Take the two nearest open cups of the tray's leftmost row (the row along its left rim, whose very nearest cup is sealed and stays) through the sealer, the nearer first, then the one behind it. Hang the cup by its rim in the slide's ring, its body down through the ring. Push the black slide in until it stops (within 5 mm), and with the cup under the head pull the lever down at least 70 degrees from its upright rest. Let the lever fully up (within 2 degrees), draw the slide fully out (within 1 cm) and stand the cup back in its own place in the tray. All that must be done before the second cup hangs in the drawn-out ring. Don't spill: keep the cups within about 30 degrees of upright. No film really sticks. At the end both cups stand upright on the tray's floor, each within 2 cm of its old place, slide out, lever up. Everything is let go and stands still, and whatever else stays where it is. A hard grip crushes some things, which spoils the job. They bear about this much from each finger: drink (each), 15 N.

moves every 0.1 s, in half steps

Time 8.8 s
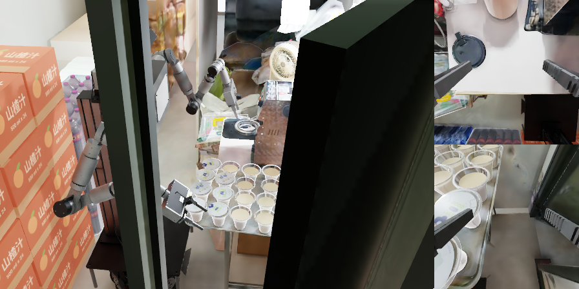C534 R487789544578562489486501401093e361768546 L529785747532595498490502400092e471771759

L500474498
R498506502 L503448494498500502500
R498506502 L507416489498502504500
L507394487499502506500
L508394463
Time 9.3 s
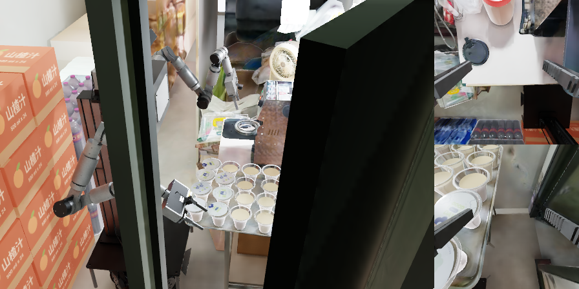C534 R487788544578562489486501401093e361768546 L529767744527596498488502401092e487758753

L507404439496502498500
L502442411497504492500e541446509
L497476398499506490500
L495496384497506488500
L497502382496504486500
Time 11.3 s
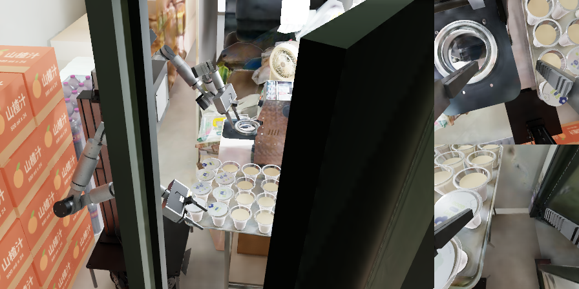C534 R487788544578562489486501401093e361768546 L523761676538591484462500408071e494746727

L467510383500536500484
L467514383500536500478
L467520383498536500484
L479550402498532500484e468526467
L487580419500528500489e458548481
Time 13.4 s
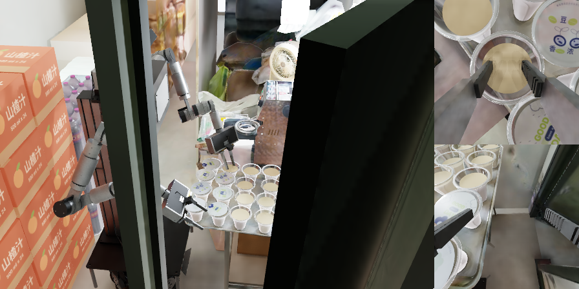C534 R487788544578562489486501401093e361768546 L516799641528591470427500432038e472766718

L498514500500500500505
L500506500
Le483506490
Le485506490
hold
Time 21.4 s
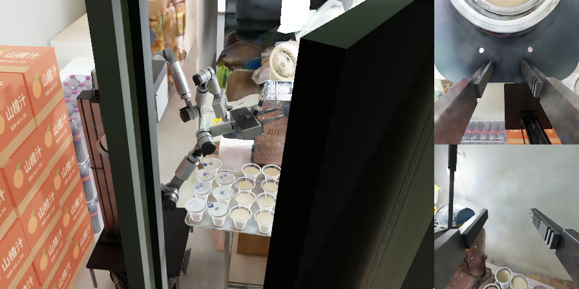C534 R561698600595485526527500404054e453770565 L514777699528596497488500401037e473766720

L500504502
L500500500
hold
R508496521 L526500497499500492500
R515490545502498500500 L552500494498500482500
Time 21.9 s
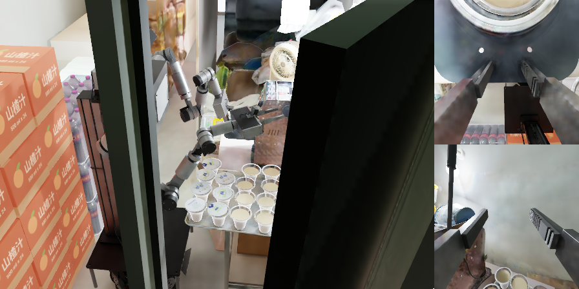C534 R562699601596486526526500403054e453770566 L516778698531595496488500401037e474766722

R525482576506494499500 L570500494497500476500
R531480593506492499500 L578502493497500474500
R532476603506492499500 L580502493499500474500
R534474605506494499500 L580502495499500474500
R534474605506494499500 L580502493497500474500
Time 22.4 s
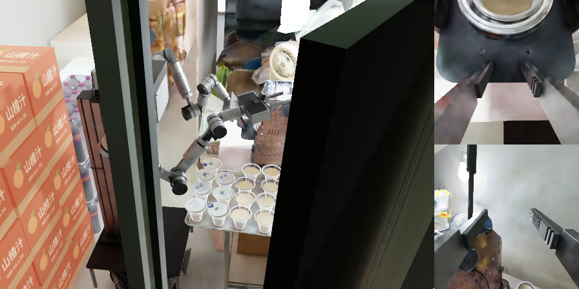C534 R571693627594484531532505405054e459762583 L539777696555583493488500401037e475769733

R534476605508492499500 L582502493497500474500
R536476603508492499500 L570502494500500478500
R537476598506494501500 L562502493498500480500
R546476583 L534502498499500490500
R552476569502496500500 L506504501
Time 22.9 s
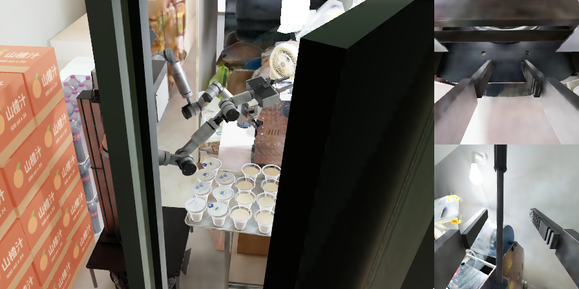C534 R582688653592483535537510408054e465748597 L554777694568573492488500401037e474770740

R556480548
R560482536
R555484526e526442513
R549484523e508444533
R526492513
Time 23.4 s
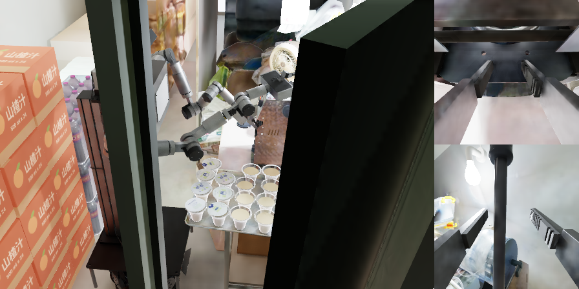C534 R597685660592483536538510408054e471734602 L554777694568573492488500401037e474770740

R501498510
hold
hold
hold
R500500502502500500460 L500502500
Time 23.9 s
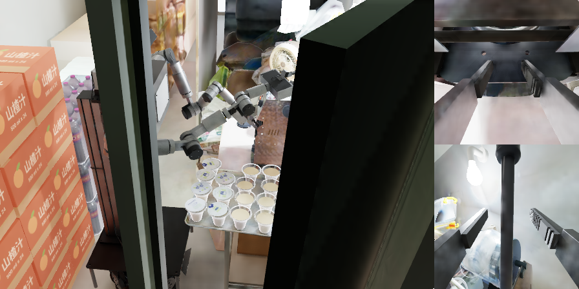C534 R597684661592483536538510408054e470733604 L554777694568573492488500401037e474770740

R500500504502500498460 L502502500
R500500502500500500468
R500500502500500500481
R500500500500500500493
hold
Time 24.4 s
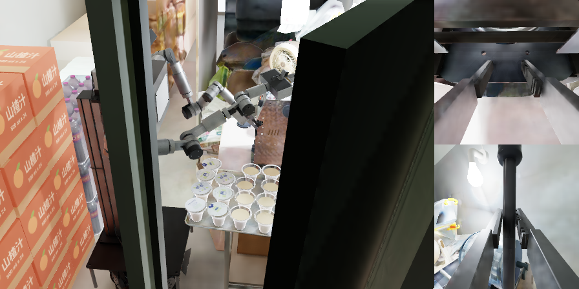C534 R597684661591482536538511408016e469734604 L554777694568573492488500401037e474770739

R476496503495500492500
R452492505492498485500
R426492508487500475506
R411498512483500470500
R405508511482502468500
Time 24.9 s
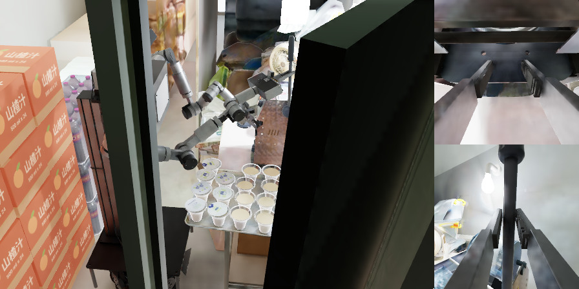C534 R580683663587468538538493408016e463748601 L554777694568573492488500401037e474770739

R405520511483504470500
R409532510483506470500
R413542512482506468500
R419554511482508468500
R422562509484508468500
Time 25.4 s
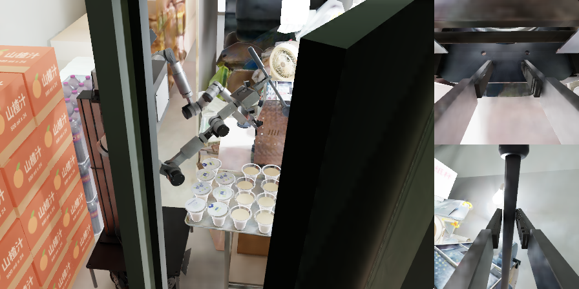C534 R556691665576449540527469409017e449765595 L554777694568573492488500401037e474770739

R430572508485510470500
R438578507486512469500
R454568505491510475500
R470558503492508481500
R488532503495506491500
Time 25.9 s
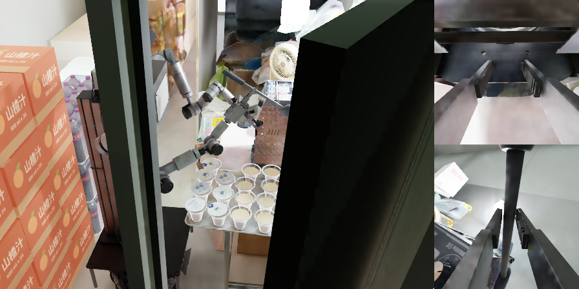C534 R543705667565435538510457410017e437772594 L554777694568573492488500401036e474770739

R498512500
R502504500
R502504500
R502504502
R502504502
hold
R502504500
R516480498501496510500
R530456497504492520500
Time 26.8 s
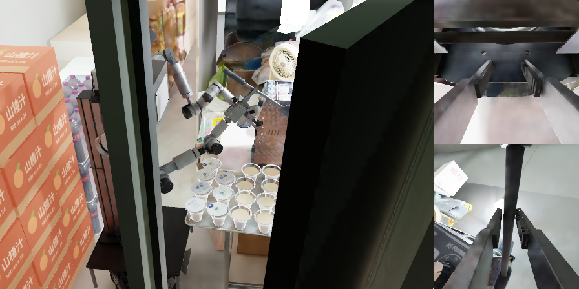C534 R545703666568438539513458410017e439771594 L554777694568573492488500401036e474770739

R550436494509490529500
R564424495514488533500
R576430494516488534500
R583436491516490534500
R590448492516492534500
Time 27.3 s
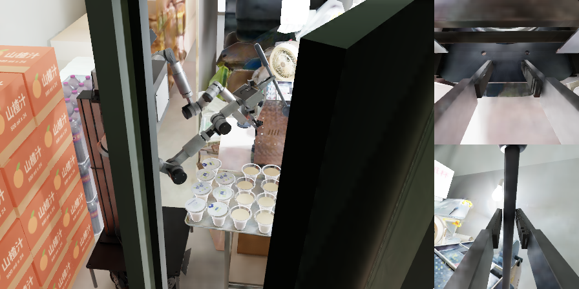C534 R565688664581457540533478408017e454760596 L554777694568573492488500401036e474770739

R594456492518494534500
R600468491518496534500
R600478491520496534500
R582488493517498526500
R566494493512500521500
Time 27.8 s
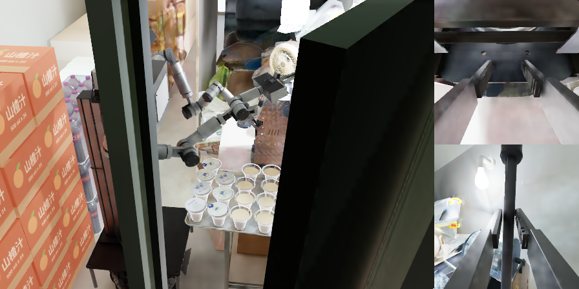C534 R591685661590477537538504408017e467741602 L554777694568573492488500401036e474770739

R534498498505500511536
R508496501500500502536
R498498502500500500526
R500500500500500500513
hold
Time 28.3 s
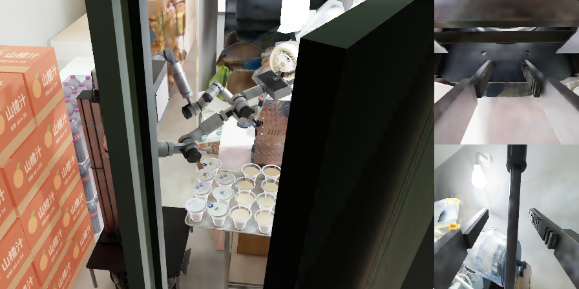C534 R593683661591479536539507408052e467738603 L554777694568573492488500401036e474770739

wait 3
R479506488502500502500
R459514476502500504500
R442528452503502508500 L474502503501500508500
R430532433503502508500 L448504506502500518500
R440532416499504506500 L426504508503500526500
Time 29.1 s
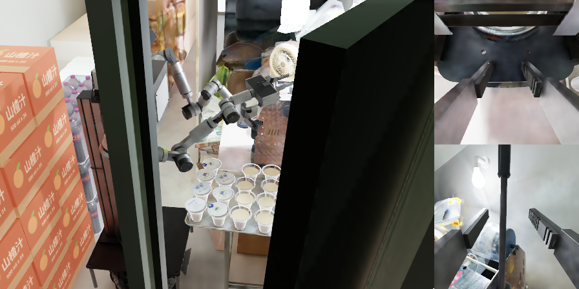C534 R579687650592481535537509408052e459750603 L547777695562578493488500401036e475769736

R455530402496506502500 L414502508503500530500
R462528396494506501500e484554443 L412502508503500530500
R464528395494506501500e487550437 L415502510503500530500
R464526395494508501500 L413502510503500530500
R464528395494508501500 L412502508503500530500
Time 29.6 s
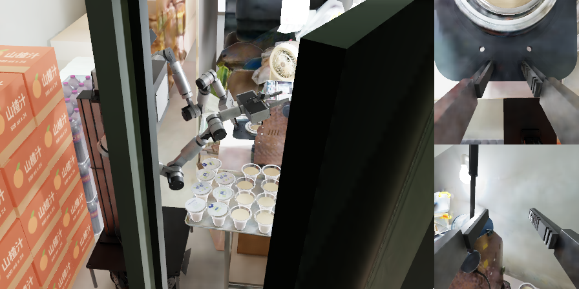C534 R568693622594483530531505405052e454763590 L524777697538592496489500401036e475767726

R466526397494506501500 L428502506502502522500
R466526397494506501500 L446502506502502516500
R473520417494506501500 L460500504501500508500
R481516438496504500500 L466498504
R490508469 L486482502
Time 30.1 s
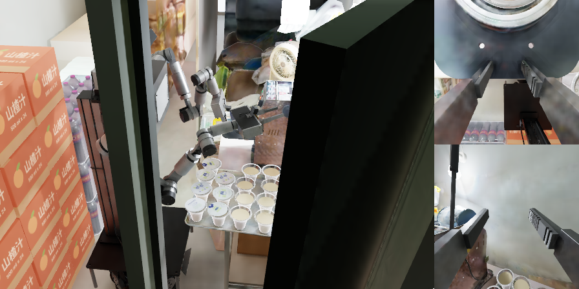C534 R562698601595484526527501404052e450770577 L512777699529596497489500401036e474765721

R497504494 L504466500
L542454495500500496500
L572452492499500492500
L595468489498500484500
L609484488498500478500
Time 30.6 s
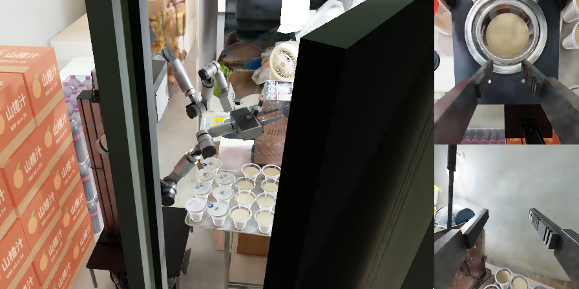C534 R562699600595485526527501404052e450771576 L525768697535594496488500401036e482758720

L590502492498500486500
L566510495499500492500
L534512498
L508510501
L500506500
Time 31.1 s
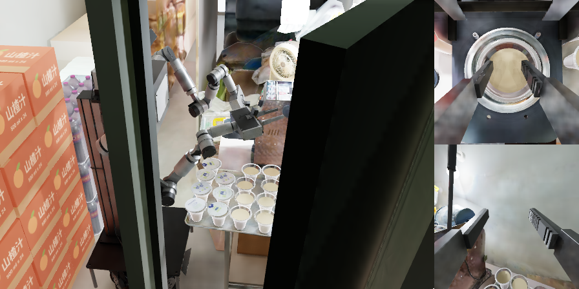C534 R562699600595485526527501404052e450771576 L540770696541591496488500401036e484758725

hold
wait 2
L496518498
L494534497
L496530498500500500505
L498516500500500500505
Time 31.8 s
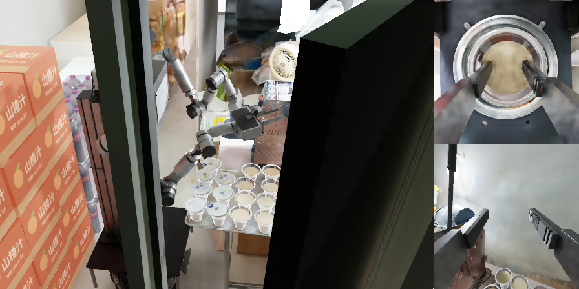C534 R562699600595485526527501404052e450771576 L539775695541591496488501401039e481762726

L500506500
hold
hold
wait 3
L500500500500500500512
L500500500500500500512
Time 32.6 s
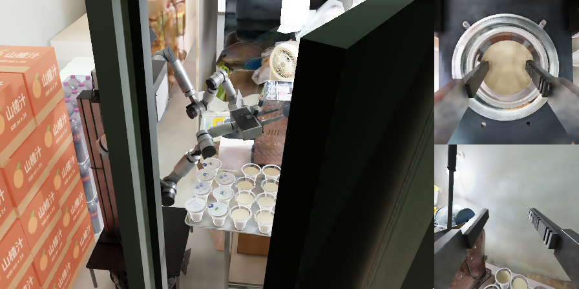C534 R562699600595485526527501404052e450771576 L539776695541591495488501401048e481762727

L500500500500500500505
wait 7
L500492500
L500484500
L500476500
L500470500
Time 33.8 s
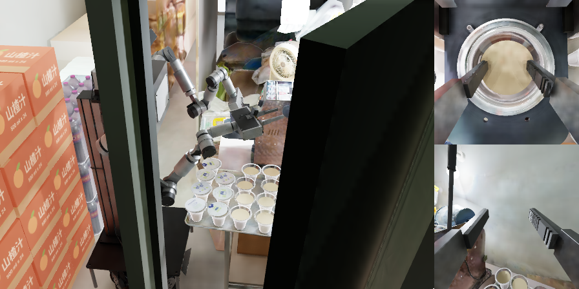C534 R562699600595485526527501404052e450771576 L539772696541591496488501401050e482760725

L498462500
L496456500
L494454499
L494456499
L498474498
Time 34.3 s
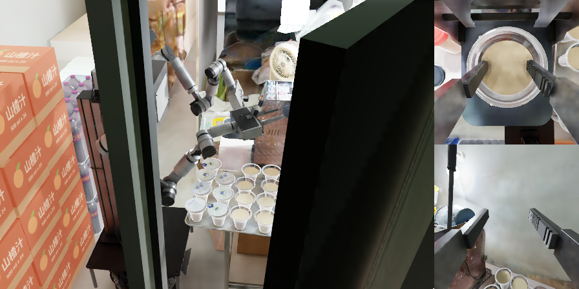C534 R562699600595485526527501404052e450771576 L538763696541591496489501401050e487754721

L500492500
hold
hold
L498478500500508500500
L496454502500516500500
L485442477498524500500
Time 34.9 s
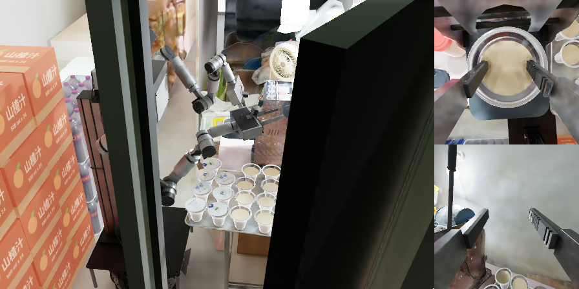C534 R561699600595485526527501404052e450771576 L536756695540591493480501402050e489749719

L476442450500532500500
L469464421500534500500
L463490402500532500500
L460500394500532500500
L460500394498532500500
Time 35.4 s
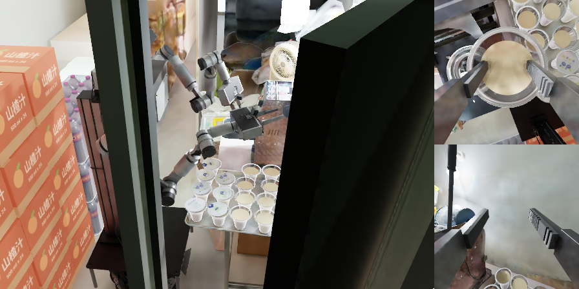C534 R561699600595485526527501404052e450771576 L529749675537591482455500411050e488743709

L460516398498532500500e488502481
L463534402500530500500e489512493
L471564419500524500500
L475582434500520500500
L478596448500514500500
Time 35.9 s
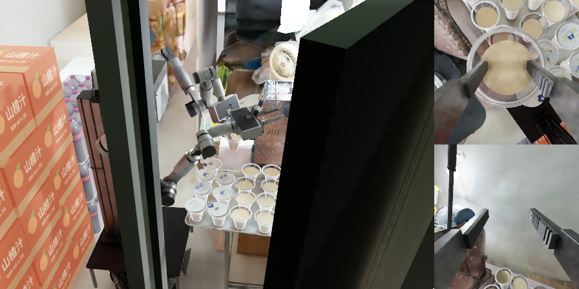C534 R561699600595485526527501404052e450771576 L519764650531591472433500426050e482750708

L483602456500512500500
L486604465500510502500
L488598469500508500500
L492590483
L495584494500502500500e457544515
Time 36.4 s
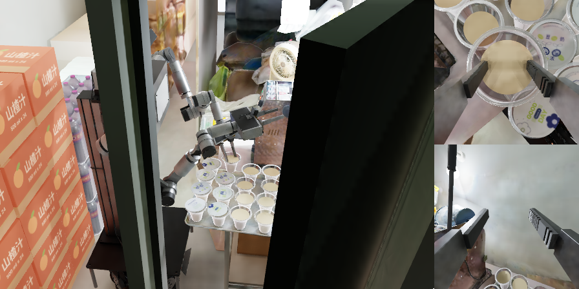C534 R561699600595485526527501404052e450771576 L517787642529591470428500430050e476761715

L498572498e455538507
L498560498
L500536500
L500516500
L500506502500500500486e481506488
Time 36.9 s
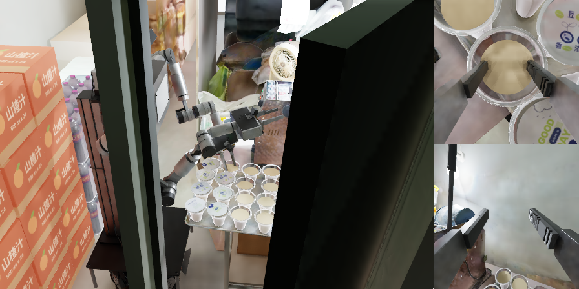C534 R561699600595485526527501404052e450771576 L517800642528591470428500431047e469768718

L500502500500502500486e483504488
L498502498500500502492
hold
hold
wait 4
L500476498
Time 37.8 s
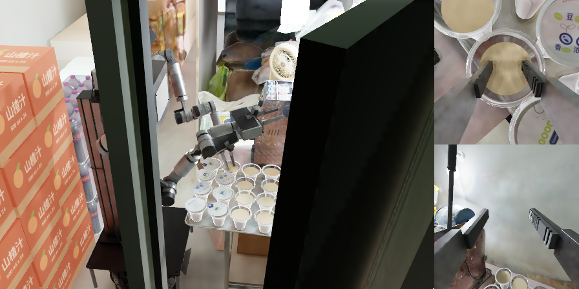C534 R561699600595485526527501404052e450771576 L516800642528591470427500431037e468767715

L498454496
L535456486
L572468480e535458470
L592480478e542452477
L596492475
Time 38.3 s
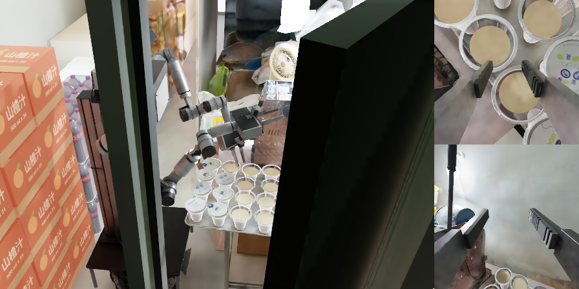C534 R561699600595485526527501404052e450771576 L531792638528591470428499431037e475759710

L577506483
L553516490
L526516495
L506512497
L500506500
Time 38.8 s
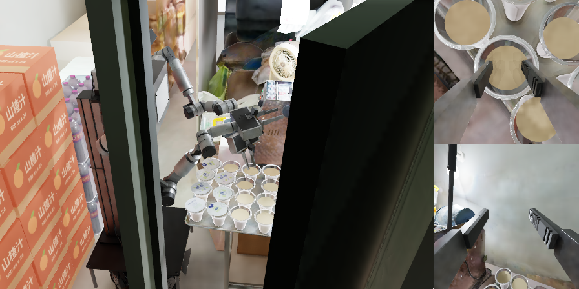C534 R561699600595485526527501404052e450771576 L541795636528591470428499431037e480754709

Le507500509
Le507498509
hold
hold
hold
L504514500500500498500
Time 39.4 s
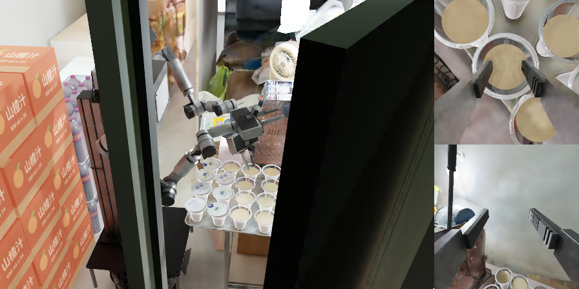C534 R561699600595485526527501404052e450771576 L541796636528591470427500431037e480754710

L508530499
L504526500502500500504
L500514500
L500506500
hold
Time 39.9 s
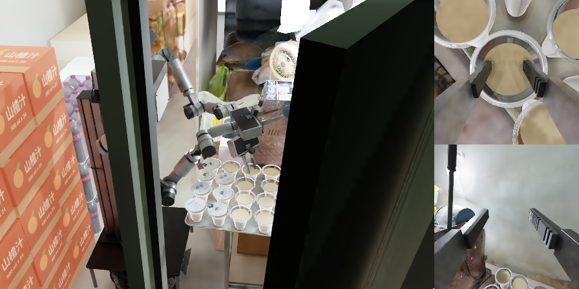C534 R561699600595485526527501404052e450771576 L542800636529591470427500431041e480755711

hold
hold
hold
hold
L498502500
L496504500
L498504500
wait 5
L500500500500500500506
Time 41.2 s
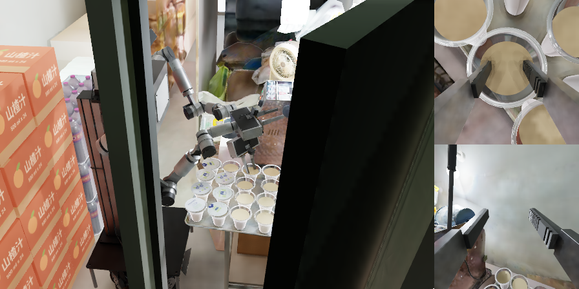C534 R561699600595485526527501404052e450771576 L541801636529591470427500431042e479755711

L500500500500500500506
hold
hold
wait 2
L500500500500500500507
L500500500500500500507
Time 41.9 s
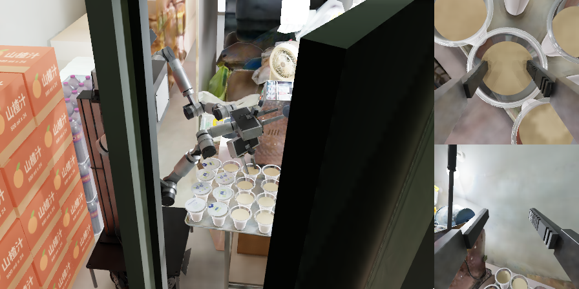C534 R561699600595485526527501404052e450771576 L541801636529591470427500431050e479755711

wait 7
L500492500
L500484500
L500476500
L500470500
L500462500
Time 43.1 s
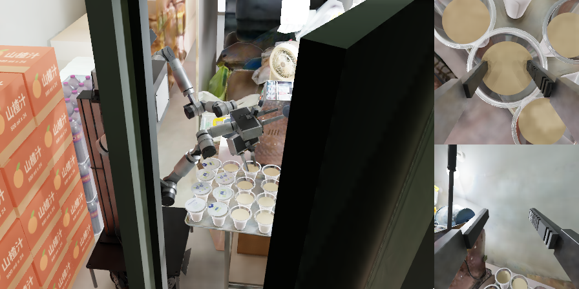C534 R561699600595485526527501404052e450771576 L541796637528591471427501431050e481753710

L500456500
L502454500
L502456498
L500474498e515486504
L500492500e511496509
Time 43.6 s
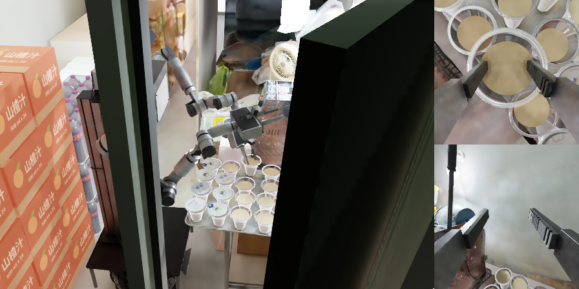C534 R561699600595485526527501404052e450771576 L540787636528591471427500431050e483749709

hold
hold
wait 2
L500474502
L500450502
L490426521498496500500
